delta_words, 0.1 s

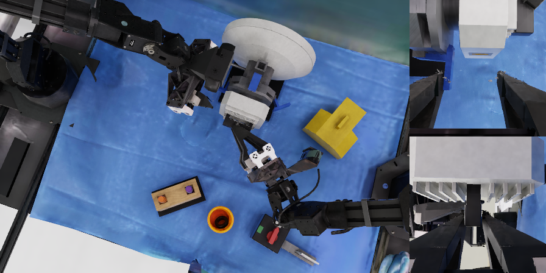R 73 751 170, -51 -4 86, -2 100 3, 12. L 20 747 246, 53 82 -22, -37 -1 -93, 45. Camera 911, 0 98 20, 100 0 0

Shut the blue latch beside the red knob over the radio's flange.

R close 12 L left 8 up 2 near 15 cw 1 tipright 1 close 1
